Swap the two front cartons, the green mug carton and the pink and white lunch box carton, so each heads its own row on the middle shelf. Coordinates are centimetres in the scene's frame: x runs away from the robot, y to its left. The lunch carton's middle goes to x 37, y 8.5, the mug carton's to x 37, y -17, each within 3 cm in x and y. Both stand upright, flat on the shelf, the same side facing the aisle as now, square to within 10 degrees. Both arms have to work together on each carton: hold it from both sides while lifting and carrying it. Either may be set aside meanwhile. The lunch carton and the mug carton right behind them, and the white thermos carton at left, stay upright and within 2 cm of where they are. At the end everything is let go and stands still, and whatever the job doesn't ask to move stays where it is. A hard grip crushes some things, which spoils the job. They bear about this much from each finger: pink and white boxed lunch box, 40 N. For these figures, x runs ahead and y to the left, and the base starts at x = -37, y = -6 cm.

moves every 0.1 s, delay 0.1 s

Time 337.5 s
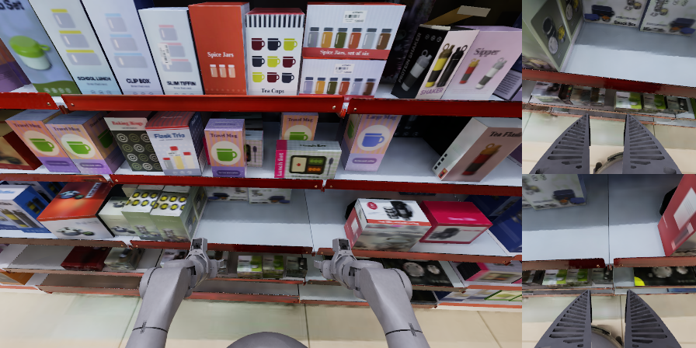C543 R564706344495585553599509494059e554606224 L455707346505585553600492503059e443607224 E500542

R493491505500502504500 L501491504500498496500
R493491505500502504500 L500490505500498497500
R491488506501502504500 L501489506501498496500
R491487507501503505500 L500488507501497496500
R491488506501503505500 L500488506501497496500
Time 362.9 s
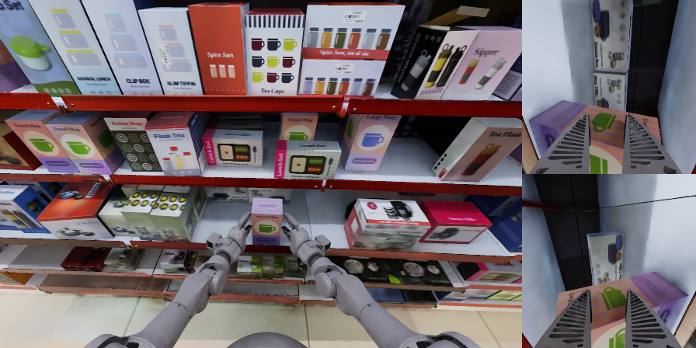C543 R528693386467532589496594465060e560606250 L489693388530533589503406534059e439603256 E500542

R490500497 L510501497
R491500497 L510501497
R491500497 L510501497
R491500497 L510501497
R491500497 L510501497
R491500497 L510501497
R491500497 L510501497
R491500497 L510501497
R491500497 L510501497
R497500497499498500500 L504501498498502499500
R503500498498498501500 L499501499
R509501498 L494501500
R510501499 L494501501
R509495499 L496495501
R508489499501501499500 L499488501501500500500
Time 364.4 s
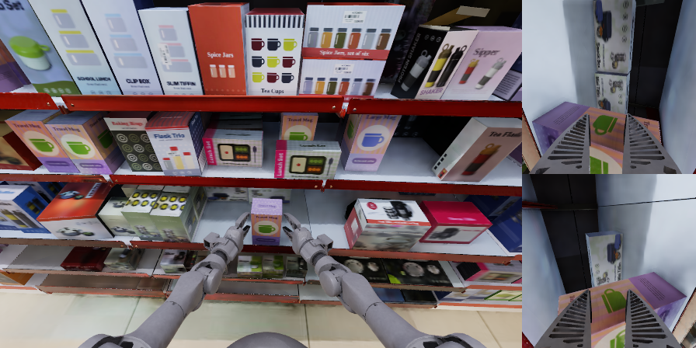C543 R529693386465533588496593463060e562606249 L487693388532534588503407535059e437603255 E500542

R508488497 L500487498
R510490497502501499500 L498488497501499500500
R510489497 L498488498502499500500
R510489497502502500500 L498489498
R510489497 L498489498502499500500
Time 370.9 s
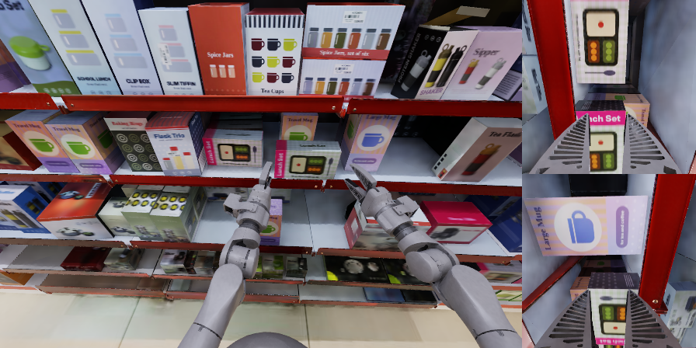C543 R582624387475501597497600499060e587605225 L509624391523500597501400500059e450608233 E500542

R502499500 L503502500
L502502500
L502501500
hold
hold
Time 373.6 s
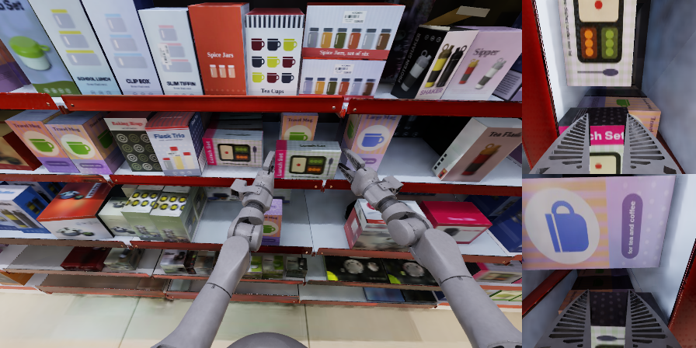C543 R582623411476501597497600498060e585604247 L513624408524501597501400500059e453606250 E500542

R485501502 L509500501
R484501502 L512500500
R490496501 L508493500
R491490500 L506487499
R493486499e495502498 L505482499
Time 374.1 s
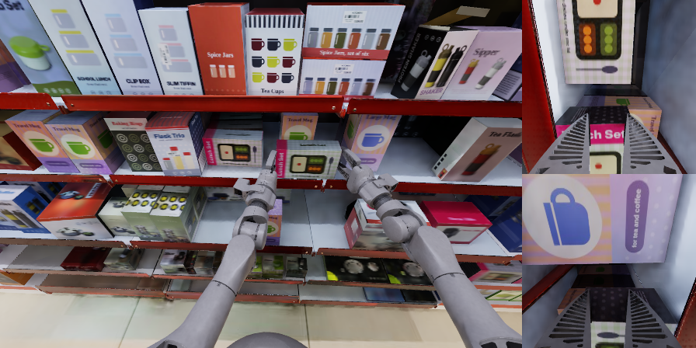C543 R578621412476501597498600498060e583605248 L514622408523501597502400501059e454606251 E500542

R494486499e495502499 L506482498
R492487499 L505483498
R492486499 L505484498
R493486499 L505483498e495500502
R494486499 L506483498e495500503
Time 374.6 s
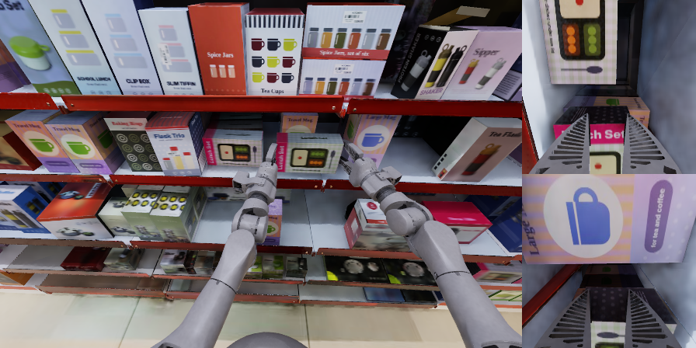C543 R578614412477501597498600498060e582605247 L515615408523501597502400501059e454606250 E500542

R493490499 L505487499
R493496499 L505492500
R494500499 L506496499
R494500499 L506497499
R494500499 L506497499
R494500499 L506497499
R494500499 L506497499
R494500499 L506497499
R494500499 L506497499
R494501499 L506497499
R494501499 L506497499
R494500500 L506497499
R494500500 L506497499
R494500499 L506497499
R489501498 L501497496500500499500
R483500496500498500500 L495497494
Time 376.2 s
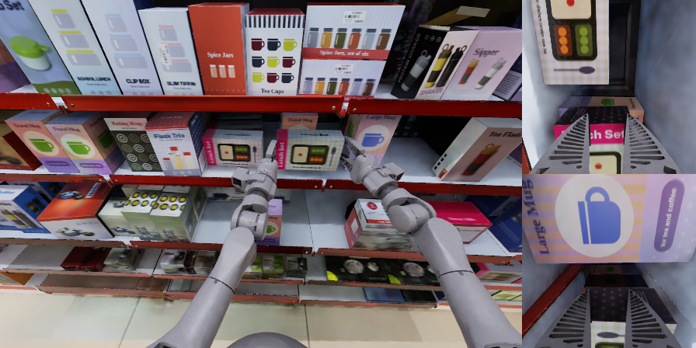C543 R578611411477501597498600499060e582605246 L514612408522501597502400501059e452606250 E500542

R482502496 L494499494
R481503496 L493500494
R480503496 L493500493
R479503495500498500500 L491500492500500500500
R479503495 L492500492
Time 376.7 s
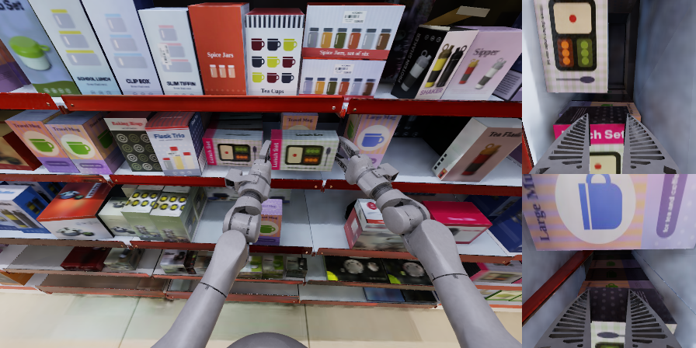C543 R572611410475501597498600499060e580606244 L508612406521501598501400501059e450607247 E500542

R479502495 L491500492
R478502495500498499500 L491500493500500499500
R479502495 L492500492
R479502495 L492500492
R484502496499498500500 L496500494
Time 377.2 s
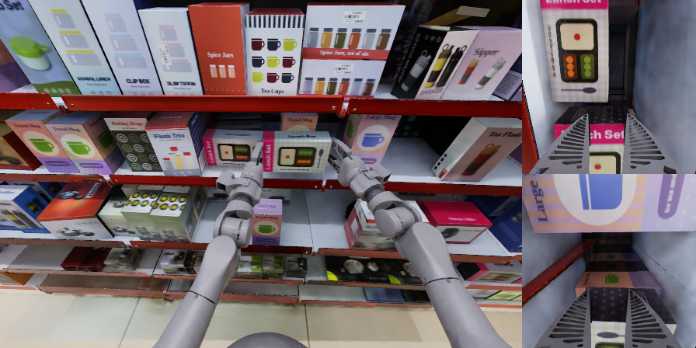C543 R565611408474500597498600499060e578607242 L501612403519501598501400501059e447607243 E500542

R484503498 L496500497
R480502499 L493499498
R477501499 L490499498
R479500500 L491499498
R479500500 L491498498
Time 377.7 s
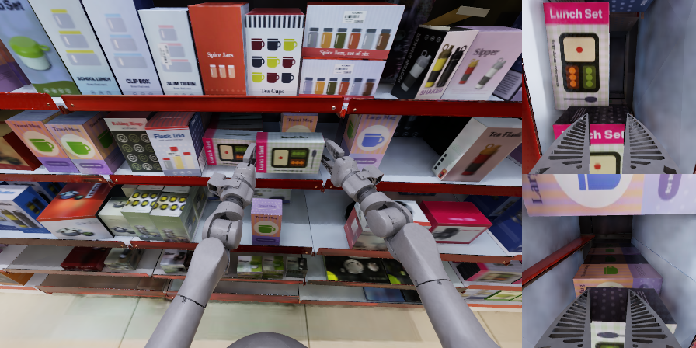C543 R558611408473501596498600498060e575607241 L494612402519501598501400501059e443607240 E500542

R479501500 L491498498e497500495
R479500500 L491498498e498500495
R480499500 L493499498500500500500
R484499500 L497499499
R483499500e488501501 L495498499
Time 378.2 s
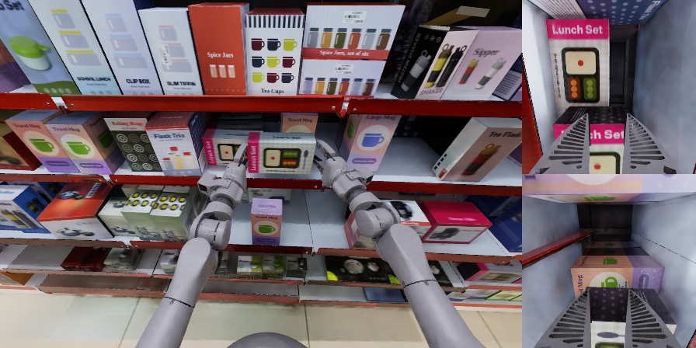C543 R552612408473501596498600498060e571608241 L488612402519502598501400501059e440607238 E500542

R479499500e486500502 L491498499
R477498501 L490498499
R477498501 L490499499
R479498501 L492498499
R479498501 L492497499
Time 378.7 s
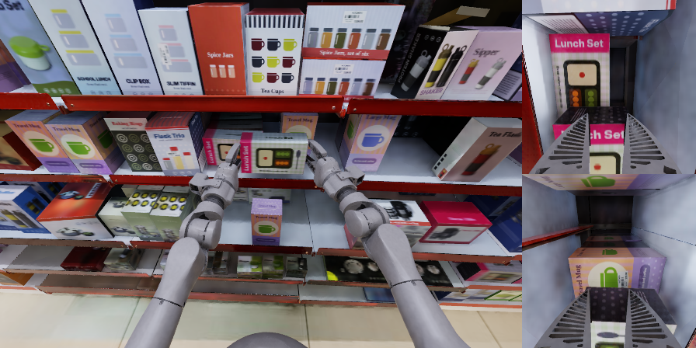C543 R545612408473502596498600498060e566608241 L481613402518502598502400502059e437606237 E500542

R479498501 L492497500
R479498501 L491498500
R483498501 L496498499
R483499501 L496498499
R481499501 L493498499
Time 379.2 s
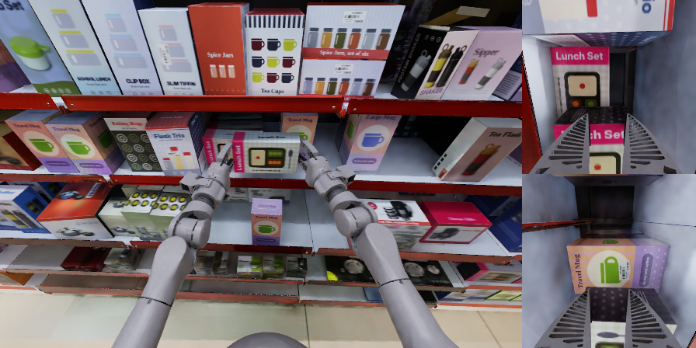C543 R538612408473501596498600498060e562608241 L474612403518502598502400502059e433605236 E500542

R479499500 L491498499
R480499501 L492498499
R479500501 L492498499
R479500501 L491498499
R479499500 L491498499
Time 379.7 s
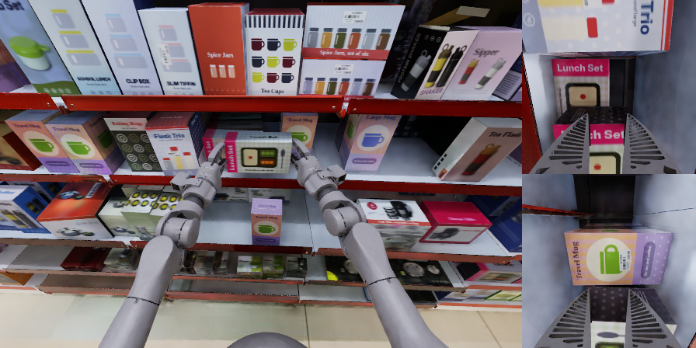C543 R530612409473501596498600498060e559607241 L466612403518502598502400502059e430604236 E500542

R479499501 L492499500
R483499501 L496499500
R483499501 L496498500
R481498501 L493498500
R479498501 L491498501
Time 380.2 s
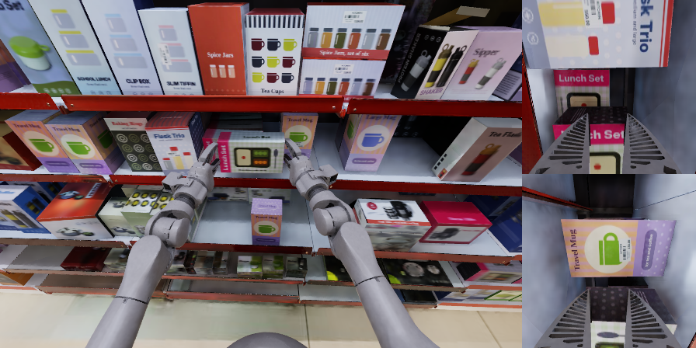C543 R524612409473502596498600498060e555607242 L460613404518502598502400502059e426603235 E500542

R479498502 L491498501
R479498502 L491497502
R479497502 L491496502
R479497502e485496503 L491496502
R479497502e485496503 L491497502e498499501
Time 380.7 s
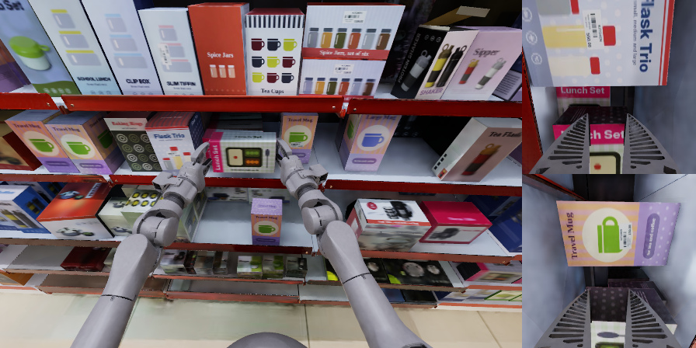C543 R517612410473502596498600498060e552606243 L453613404518502598502400502059e423602235 E500542

R484498501 L496497501e500500501
R484498501 L497498501
R482499501 L494498502
R479499502 L491498503
R483498502 L495498502
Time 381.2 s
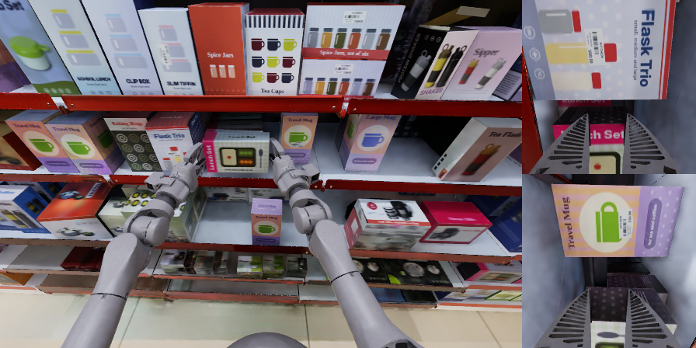C543 R510613411473502596498600497060e547605244 L447613405518502598502400502059e422601236 E500542

R488502501 L500502501
R492506500 L504505501
R493508499 L505507500
R494507500 L506506500
R494506500 L506506500
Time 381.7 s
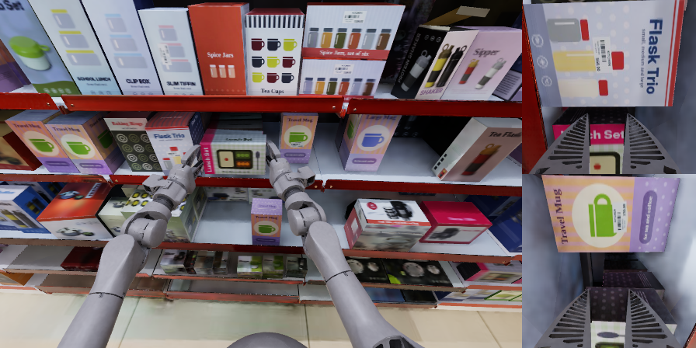C543 R509617411473502596498600498060e546604245 L445617405518502598501400502059e421601237 E500542

R494505500e504501503 L506505501
R494504500e505501503 L506504501
R495504500 L506503500
R495503500 L506502500
R494503500 L506502500
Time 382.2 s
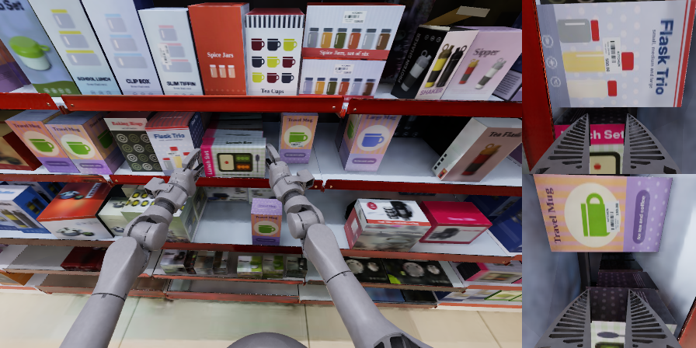C543 R509619411473502596498600498060e547604246 L445620405518502598501400502059e421601237 E500542

R494502500 L506501500
R494502499 L506501500
R494501499 L506501501
R494501499 L506501501
R494501500 L506500500
